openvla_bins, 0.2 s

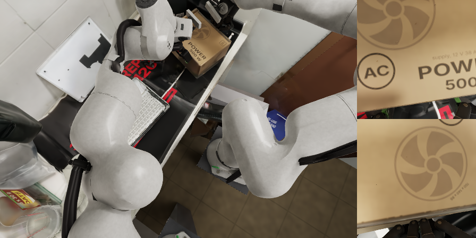R 162 -408 826, -32 31 90, -65 -76 3, 1. L 14 -288 802, 28 10 95, 64 73 -26, 88. Camera 811, 0 -26 -96

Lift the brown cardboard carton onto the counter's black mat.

117 127 136 129 127 128 3 118 127 137 129 128 128 255
